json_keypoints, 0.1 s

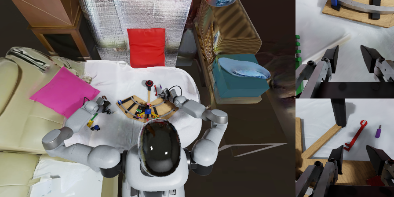R 664 -102 103, 63 45 -63, 56 -83 -4, 43. L 482 358 117, 27 -31 -91, -62 -78 8, 43. Camera -80 34 1396, 47 -1 -88, -2 -100 -1
{"right": {"points": [588.3, -156.6, 178.2, 646.4, -75.8, 104.0, 681.4, -128.1, 101.3]}, "left": {"points": [449.9, 394.7, 226.2, 462.6, 333.1, 119.2, 501.8, 382.5, 114.1]}}

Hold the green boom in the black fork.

{"right": {"points": [599.2, -156.8, 175.9, 661.8, -79.9, 101.1, 694.2, -135.0, 98.8]}, "left": {"points": [456.1, 414.7, 222.5, 465.1, 357.6, 112.5, 503.8, 408.6, 107.9]}}
